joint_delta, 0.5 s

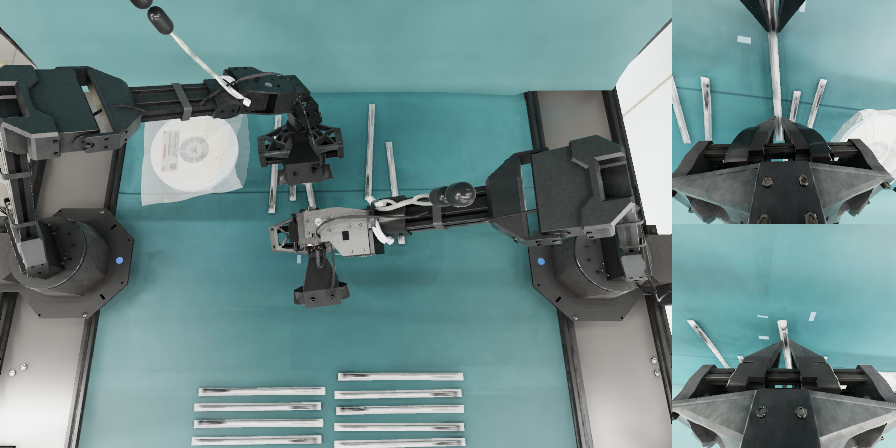R joints -1 35 -7 -14 62 -92, 54 23 31, 20 1 -98, -13 99 -2, 7. L joints 28 32 -2 -12 66 116, 184 49 31, -21 0 -98, -14 99 3, 7. Camera -156 -16 796, 29 1 -96, 1 -100 -1

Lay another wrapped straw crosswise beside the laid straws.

R499486502500500497498 L501490492497502502498
